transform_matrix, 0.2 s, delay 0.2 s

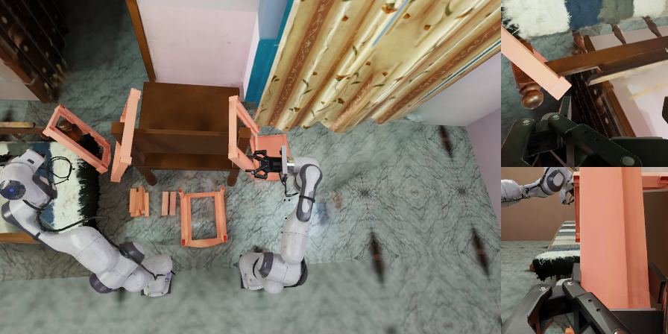R 442 -185 699, 3 100 2, 100 -3 1, 64. L 482 749 710, 64 38 -67, -18 92 35, 88. Camera -3 -4 1913, 33 -15 -93, -5 -99 14
right matrix: -0.007 1.000 0.029 0.442 -0.017 -0.029 0.999 -0.185 1.000 0.007 0.017 0.699; gripper: 0.064
left matrix: -0.746 -0.178 0.642 0.482 0.108 0.919 0.380 0.749 -0.657 0.352 -0.666 0.710; gripper: 0.088

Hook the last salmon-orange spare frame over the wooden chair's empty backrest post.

right matrix: -0.003 1.000 0.017 0.441 -0.043 -0.017 0.999 -0.182 0.999 0.002 0.043 0.685; gripper: 0.023
left matrix: -0.746 -0.178 0.642 0.482 0.107 0.919 0.380 0.749 -0.658 0.352 -0.666 0.710
